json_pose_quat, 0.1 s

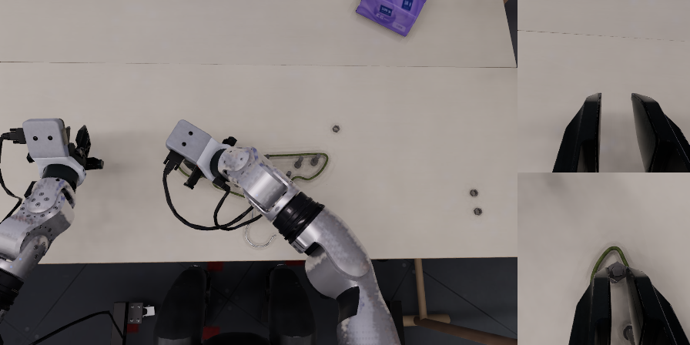R 335 144 53, 22 64 -74, 94 -33 0, 12. L 339 334 93, 85 21 -48, 24 -97 0, 22. Camera 151 24 719, 26 -1 -97, 15 -99 5
{"right": {"position": [0.335, 0.144, 0.053], "rotation": [0.209, -0.759, -0.541, -0.295], "gripper": 0.012}, "left": {"position": [0.339, 0.334, 0.093], "rotation": [0.061, -0.855, -0.107, -0.504], "gripper": 0.022}}

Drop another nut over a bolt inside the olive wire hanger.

{"right": {"rotation": [0.210, -0.760, -0.541, -0.294], "gripper": 0.025}, "left": {"position": [0.339, 0.334, 0.094], "rotation": [0.062, -0.855, -0.106, -0.504]}}
